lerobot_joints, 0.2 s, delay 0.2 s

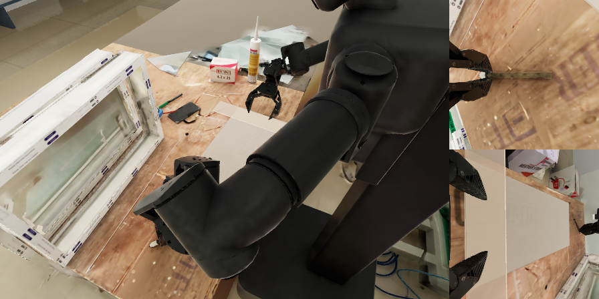R joints 8 -56 22 -90 -12 -15 58, 284 -223 2, 3 77 -64, 100 -4 0, 95. L joints 88 108 39 -121 -38 35 -54, 353 417 15, 25 32 -91, -79 61 0, 10. Camera 43 618 781, 29 -60 -75, -90 -43 0
{"right_j1.pos": 8.4, "right_j2.pos": -55.6, "right_j3.pos": 21.9, "right_j4.pos": -90.0, "right_j5.pos": -11.9, "right_j6.pos": -14.6, "right_j7.pos": 57.9, "right_grip.pos": 100, "left_j1.pos": 87.9, "left_j2.pos": 108.1, "left_j3.pos": 38.9, "left_j4.pos": -120.9, "left_j5.pos": -37.5, "left_j6.pos": 35.1, "left_j7.pos": -53.5, "left_grip.pos": 10}

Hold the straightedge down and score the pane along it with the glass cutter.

{"right_j1.pos": 8.6, "right_j2.pos": -55.5, "right_j3.pos": 22.0, "right_j4.pos": -90.1, "right_j5.pos": -11.5, "right_j6.pos": -13.9, "right_j7.pos": 57.3, "right_grip.pos": 100, "left_j1.pos": 81.3, "left_j2.pos": 101.5, "left_j3.pos": 40.5, "left_j4.pos": -126.5, "left_j5.pos": -36.4, "left_j6.pos": 28.8, "left_j7.pos": -57.8, "left_grip.pos": 0}
